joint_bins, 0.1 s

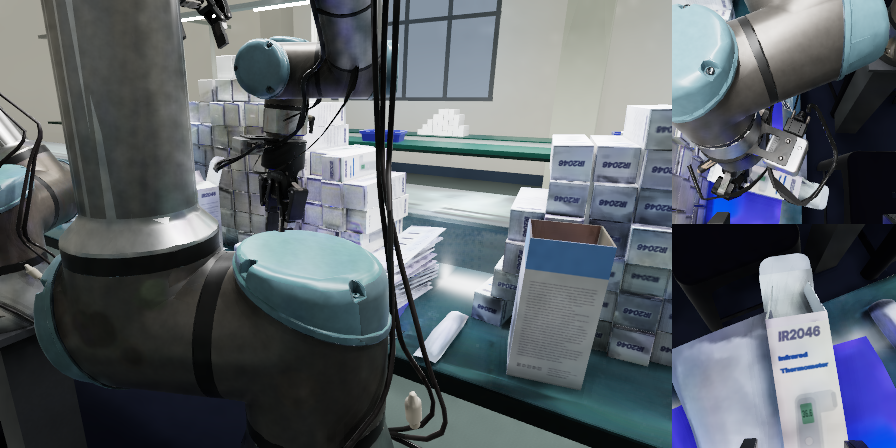R joints 114 -90 123 -122 -85 46, 322 10 112, -6 7 -100, 38 92 4, 49. L joints 38 -122 104 -89 -102 -144, 258 99 428, 0 -35 -94, -100 -1 0, 81. Camera -245 -486 347, 80 53 -29, 55 -84 0

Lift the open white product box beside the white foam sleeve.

128 128 128 127 128 127 142 128 128 128 128 128 128 238
